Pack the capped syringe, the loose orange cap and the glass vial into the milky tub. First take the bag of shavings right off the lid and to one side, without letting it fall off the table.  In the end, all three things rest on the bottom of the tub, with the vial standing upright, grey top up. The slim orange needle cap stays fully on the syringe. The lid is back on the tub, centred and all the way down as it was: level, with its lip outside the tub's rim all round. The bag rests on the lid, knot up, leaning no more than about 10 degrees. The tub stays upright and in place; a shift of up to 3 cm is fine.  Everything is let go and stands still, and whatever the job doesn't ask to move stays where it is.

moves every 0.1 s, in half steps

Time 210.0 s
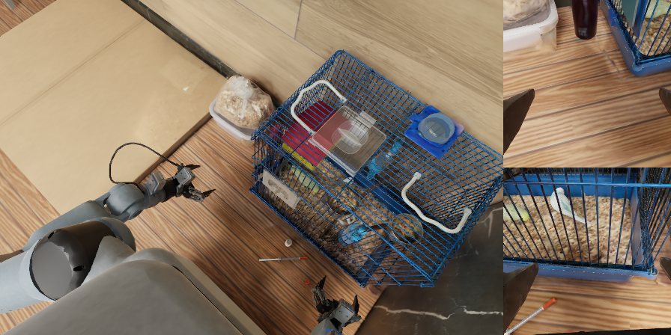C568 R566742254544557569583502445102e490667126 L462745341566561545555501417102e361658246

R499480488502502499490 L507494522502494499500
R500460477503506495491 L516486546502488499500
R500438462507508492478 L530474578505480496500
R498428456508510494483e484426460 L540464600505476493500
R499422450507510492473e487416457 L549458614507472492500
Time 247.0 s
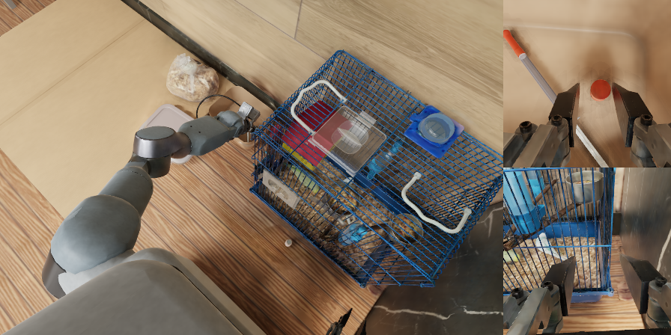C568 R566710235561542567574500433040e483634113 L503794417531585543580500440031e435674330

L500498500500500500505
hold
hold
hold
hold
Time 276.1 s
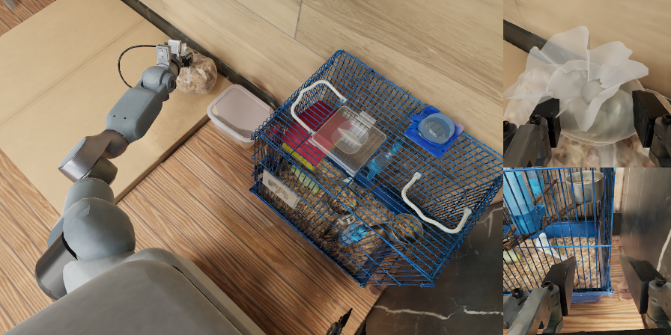C568 R566710235561542567574500433040e483634113 L436730467512550586599500486048e399673318

L592458439504512499490
L614484421503514498490
L618490418503514498490
L616486422503514498490
L616484422502514499490
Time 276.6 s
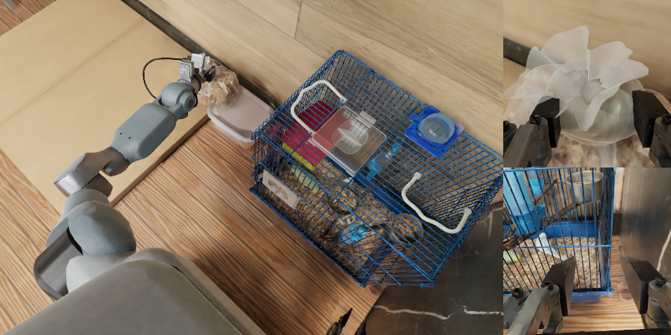C568 R566710235561542567574500433040e483634113 L461729448520550584597500476048e395679309

L617488419502514499490e515532468
L617490419503516498490e518532468
L608494423503514498490
L597494429502512499490
L569512451502508499490
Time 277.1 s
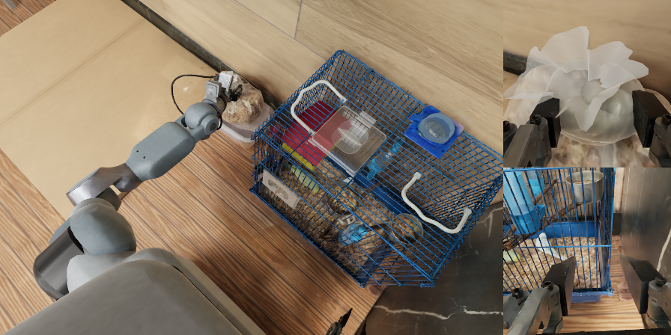C568 R566710235561542567574500433040e483634113 L484730430529550582594500467048e399685303

L543528474502506499490
L513532495
L504526502
L502508506503500498540
L501500504502500499540
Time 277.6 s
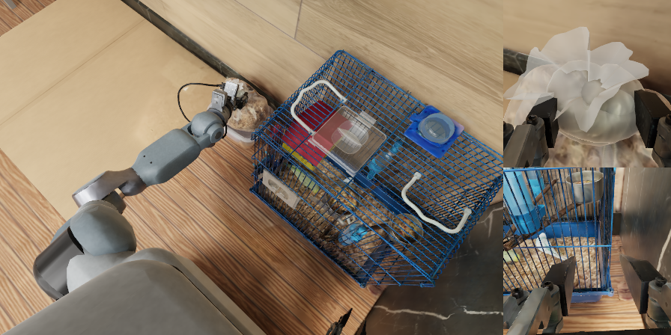C568 R566710235561542567574500433040e483634113 L489736426531549581594500465061e402687302

L501498502500500500540
L501498502500500500522
L501498502500500500508
hold
hold
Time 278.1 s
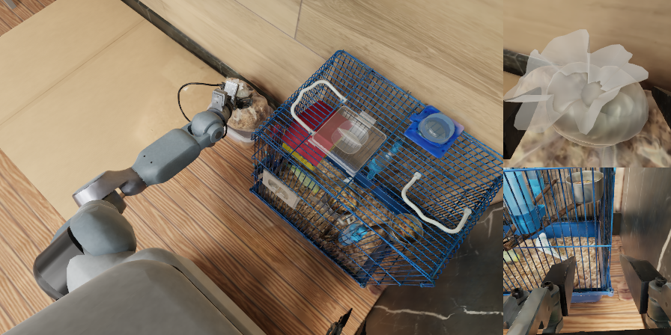C568 R566710235561542567574500433040e483634113 L489736427531549581593500465092e401687301

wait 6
L494488482
L487478464
L479464440502500499508
L472454425503500500508
L468454411500502500507
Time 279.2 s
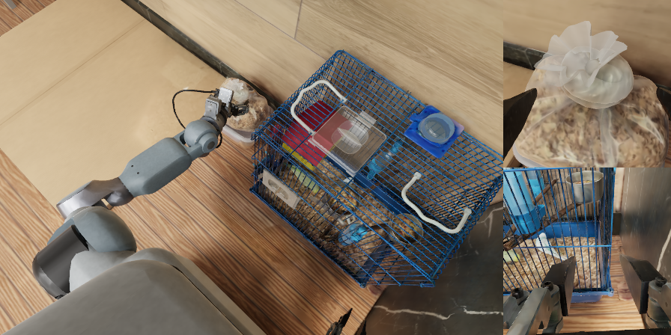C568 R566710235561542567574500433040e483634113 L484730414530549582594500465099e392686294

L469454405
L466458407
L469462408
L476472430
L485478451
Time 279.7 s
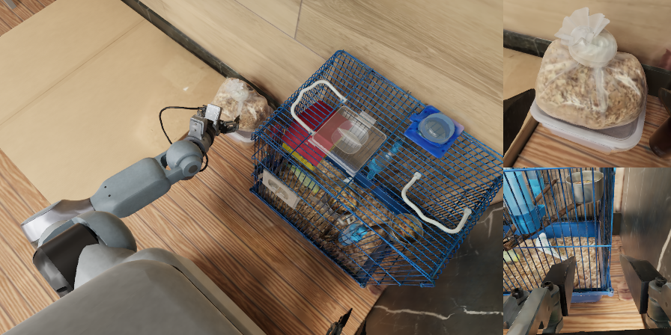C568 R566710235561542567574500433040e483634113 L477722395531549581593500464101e379681281

L492488476
L498494491
hold
hold
hold
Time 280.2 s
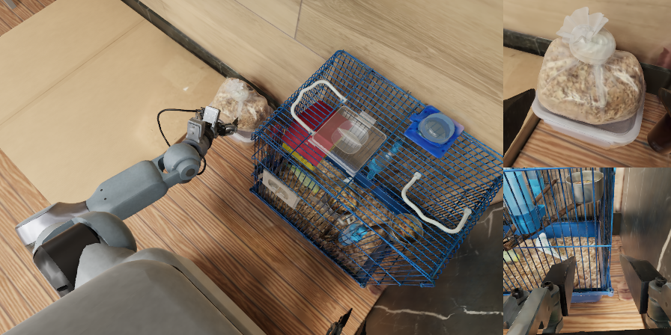C568 R566710235561542567574500433040e483634113 L476721392531549581593500464101e378679279

hold
hold
hold
hold
hold
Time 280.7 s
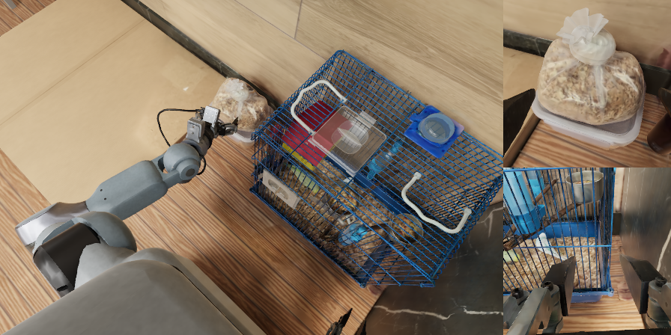C568 R566710235561542567574500433040e483634113 L476721392531549581593500464101e378679279

hold
hold
hold
hold
hold
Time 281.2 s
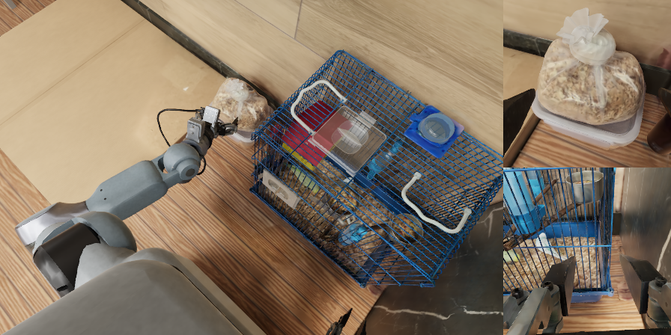C568 R566710235561542567574500433040e483634113 L476721392531549581593500464101e378679279

done
